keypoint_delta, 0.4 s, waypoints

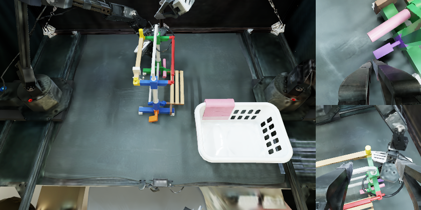R 0 358 545, -77 61 20, 26 0 97, 59. L -18 651 614, 47 85 -25, -50 2 -87, 0. Camera 674, -2 87 50, 100 2 0

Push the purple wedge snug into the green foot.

R501501500498499494500499503 L502497499500499500501499500
